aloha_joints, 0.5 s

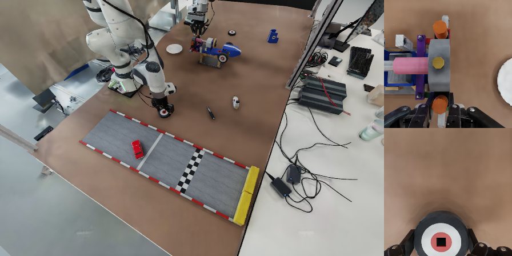R joints -34 10 15 -162 -12 172 -102, 345 -615 12, 0 2 -100, 100 9 0, 76. L joints -40 5 -25 -144 -9 162 30, 228 48 142, 2 -26 -97, -100 -10 1, 23. Camera 846 -1128 869, -28 48 -83, 87 49 -2
[-0.691, 0.092, -0.434, -2.506, -0.164, 2.824, 0.521, 0.26, -0.595, 0.181, 0.266, -2.827, -0.209, 2.996, -1.779, 0.87]

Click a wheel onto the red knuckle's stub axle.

[-0.690, 0.090, -0.435, -2.512, -0.169, 2.828, 0.525, 0.00, -0.606, -0.078, 0.456, -2.779, 0.306, 2.500, -1.915, 0.41]
